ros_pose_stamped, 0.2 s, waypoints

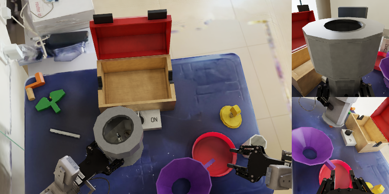R 282 -232 138, 43 74 -52, 90 -30 32, 31. L 357 62 130, 57 -81 -16, -82 -57 1, 54. Camera 153 12 988, 36 -5 -93, -14 -99 0
right_pose: {position: {x: 0.2821, y: -0.2320, z: 0.1376}, orientation: {x: -0.658, y: -0.572, z: -0.464, w: 0.157}}
right_gripper: {position: 0.0307}
left_pose: {position: {x: 0.3574, y: 0.0622, z: 0.1298}, orientation: {x: 0.675, y: -0.349, z: 0.576, w: 0.301}}
left_gripper: {position: 0.0540}

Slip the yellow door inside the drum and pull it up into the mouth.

right_pose: {position: {x: 0.2968, y: -0.2414, z: 0.1382}, orientation: {x: -0.707, y: -0.520, z: -0.457, w: 0.147}}
right_gripper: {position: 0.0361}
left_pose: {position: {x: 0.3579, y: 0.0625, z: 0.1297}, orientation: {x: 0.677, y: -0.345, z: 0.576, w: 0.301}}
left_gripper: {position: 0.0376}
